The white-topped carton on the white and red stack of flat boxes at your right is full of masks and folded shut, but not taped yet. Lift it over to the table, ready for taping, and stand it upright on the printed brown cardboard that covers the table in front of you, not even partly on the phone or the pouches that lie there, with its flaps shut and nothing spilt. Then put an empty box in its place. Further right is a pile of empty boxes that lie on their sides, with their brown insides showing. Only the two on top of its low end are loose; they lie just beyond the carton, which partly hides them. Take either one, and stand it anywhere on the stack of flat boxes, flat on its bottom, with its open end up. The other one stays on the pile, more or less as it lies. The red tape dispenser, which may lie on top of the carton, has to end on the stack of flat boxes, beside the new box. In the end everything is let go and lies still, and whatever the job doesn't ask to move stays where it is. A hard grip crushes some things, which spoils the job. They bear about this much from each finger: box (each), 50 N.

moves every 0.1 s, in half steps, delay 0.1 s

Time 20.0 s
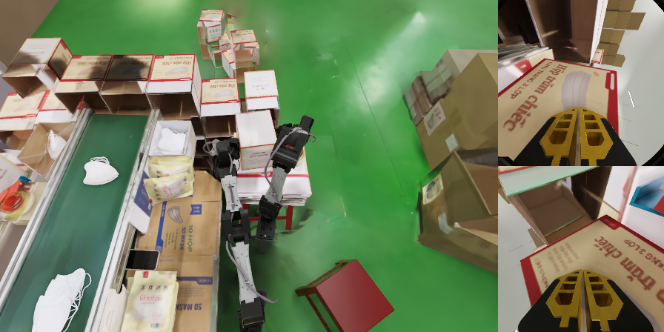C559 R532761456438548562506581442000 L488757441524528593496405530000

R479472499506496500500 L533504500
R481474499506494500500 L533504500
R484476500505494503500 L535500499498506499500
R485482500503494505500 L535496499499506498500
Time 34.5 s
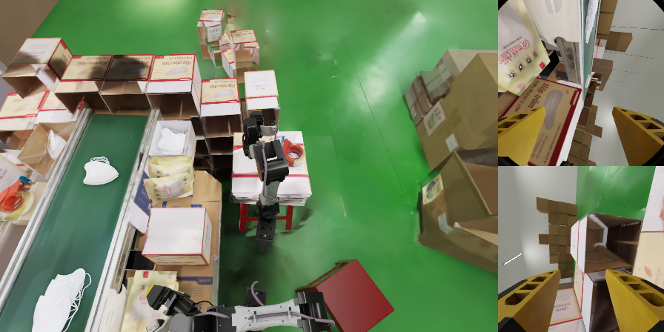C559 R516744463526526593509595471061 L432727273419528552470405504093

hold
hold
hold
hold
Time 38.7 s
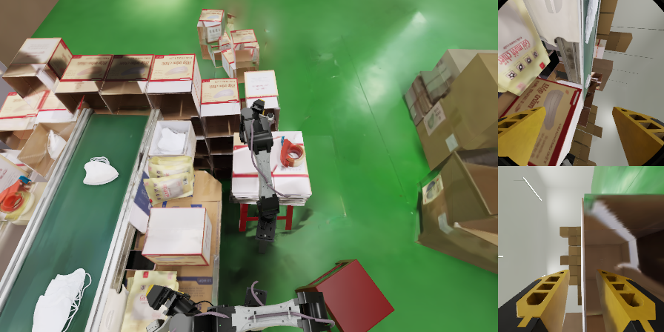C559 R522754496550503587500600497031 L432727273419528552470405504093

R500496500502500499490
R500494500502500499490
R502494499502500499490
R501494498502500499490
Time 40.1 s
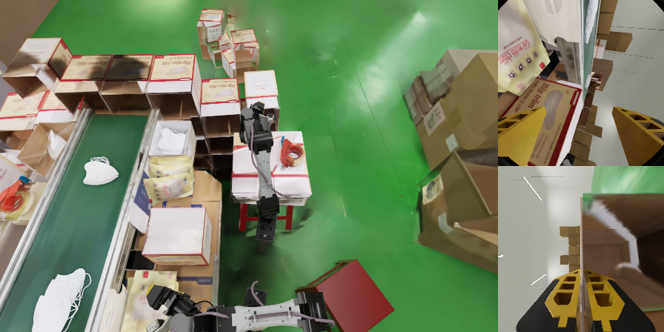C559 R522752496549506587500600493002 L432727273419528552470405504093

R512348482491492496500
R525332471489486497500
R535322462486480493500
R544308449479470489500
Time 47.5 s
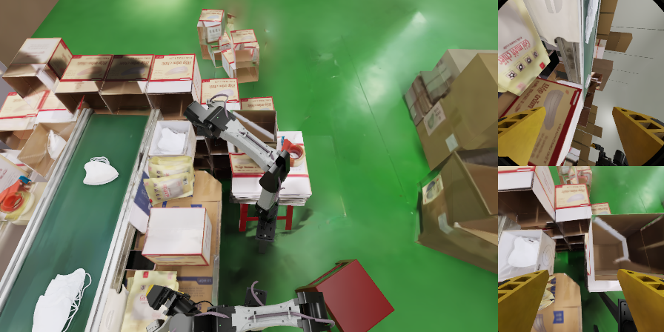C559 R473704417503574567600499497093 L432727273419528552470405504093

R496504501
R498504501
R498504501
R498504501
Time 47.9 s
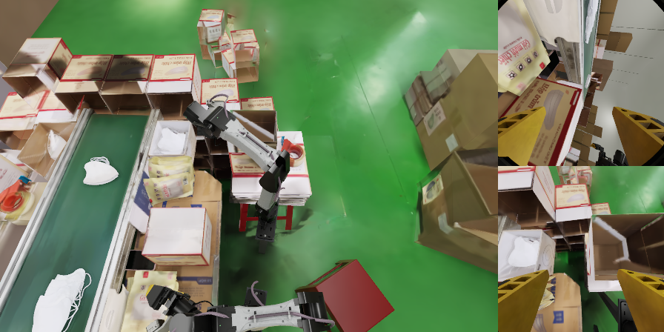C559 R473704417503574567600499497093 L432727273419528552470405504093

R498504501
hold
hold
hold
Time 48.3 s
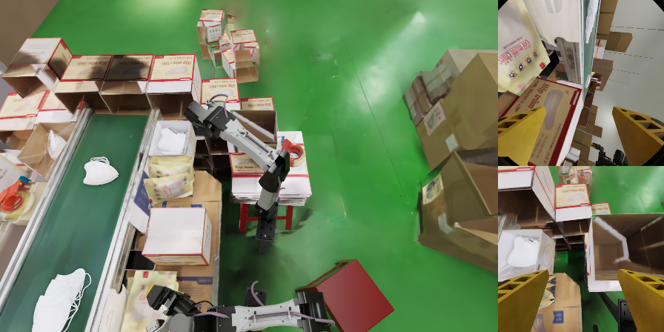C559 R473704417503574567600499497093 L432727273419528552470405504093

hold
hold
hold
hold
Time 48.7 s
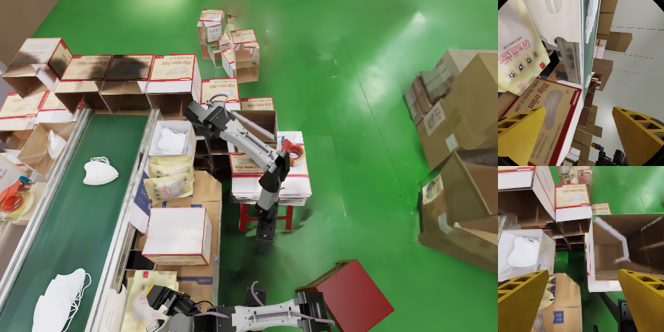C559 R472704417503574567600499497093 L432727273419528552470405504093

done
